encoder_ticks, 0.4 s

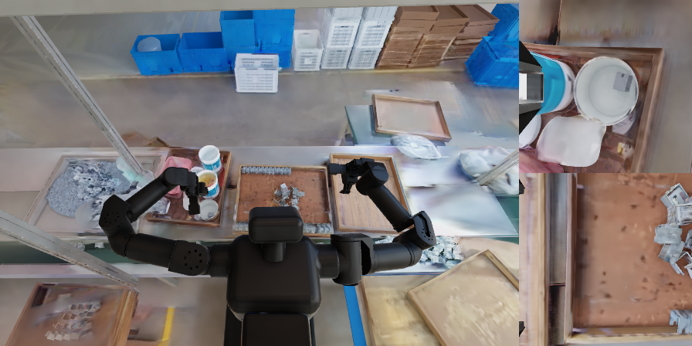R joints -30 -68 28 -111 8 29 81, 451 -349 218, 17 21 -96, 98 -1 17, 107. L joints -108 79 -115 -111 -40 -42 -52, 409 344 191, 31 0 -95, -11 99 -4, 30. Camera -198 20 1274, 56 3 -83, 1 -100 -2
1703,1279,2363,785,2141,2382,2967,107,824,2947,735,788,1589,1573,1454,30

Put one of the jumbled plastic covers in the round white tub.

1703,1279,2363,785,2141,2382,2967,107,858,2932,716,795,1549,1609,1488,19
